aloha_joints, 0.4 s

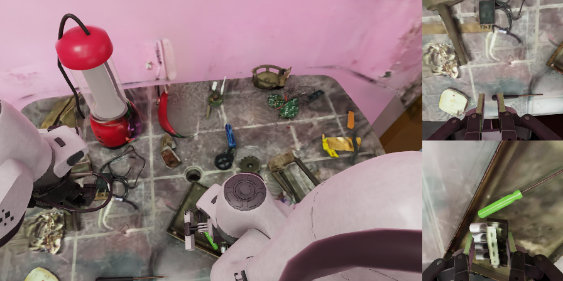R joints 35 6 1 -162 1 168 -53, 296 -116 18, 0 1 -100, 100 0 0, 47. L joints -14 -23 -4 -156 -2 133 -12, 361 215 196, 1 0 -100, -3 -100 0, 22. Camera 110 -43 850, 50 -5 -86, -11 -99 0
[-0.238, -0.406, -0.074, -2.721, -0.033, 2.318, -0.214, 0.24, 0.609, 0.105, 0.022, -2.825, 0.016, 2.933, -0.928, 0.52]

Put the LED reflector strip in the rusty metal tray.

[-0.238, -0.406, -0.074, -2.721, -0.033, 2.318, -0.214, 0.24, 0.596, 0.110, 0.028, -2.820, 0.002, 2.928, -0.918, 0.08]
